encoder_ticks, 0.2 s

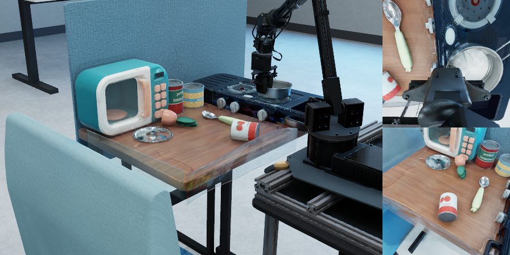R joints -29 26 2 2 60 -33, 330 -177 78, 0 -1 -100, 7 -100 1, 7. Camera -482 771 464, 71 -60 -37, -65 -76 0
1720,2349,2069,2069,2734,1673,7

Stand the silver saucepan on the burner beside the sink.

1715,2346,2070,2069,2733,1673,0
